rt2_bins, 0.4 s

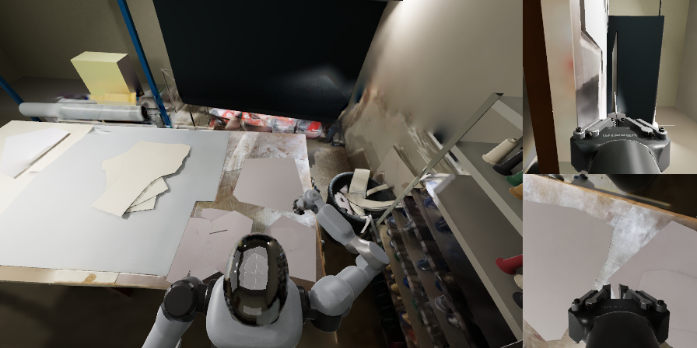R 563 -203 155, 33 13 -94, -88 -33 -35, 14. L 138 344 64, 99 -14 0, 0 0 100, 2. Camera -130 -2 1260, 66 1 -75, 6 -100 3

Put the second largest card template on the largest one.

0 128 128 128 128 128 128 217 131 128 132 128 128 128 255
